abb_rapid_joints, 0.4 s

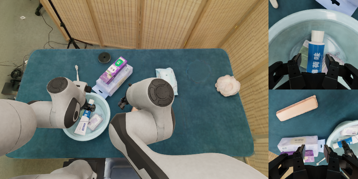R joints 27 -24 13 -163 28 162 102, 353 13 228, 27 30 -91, -74 67 0, 42. L joints 4 -6 -6 -169 -2 162 -37, 328 243 72, -1 0 -100, -14 -99 0, 54. Camera 140 -24 854, 37 1 -93, 3 -100 0
T_ROB_R: MoveAbsJ [26.6,-23.6,12.7,-162.6,27.9,161.6,101.8], vmax, fine, tool0;
T_ROB_R: g_MoveTo 41.8;
T_ROB_L: MoveAbsJ [4.3,-5.9,-6.3,-168.7,-1.8,162.3,-36.9], vmax, fine, tool0;
T_ROB_L: g_MoveTo 53.5;

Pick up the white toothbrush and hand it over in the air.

T_ROB_R: g_MoveTo 41.7;
T_ROB_L: MoveAbsJ [5.4,-13.3,-5.6,-164.3,-2.5,150.7,-36.7], vmax, fine, tool0;
T_ROB_L: g_MoveTo 53.7;
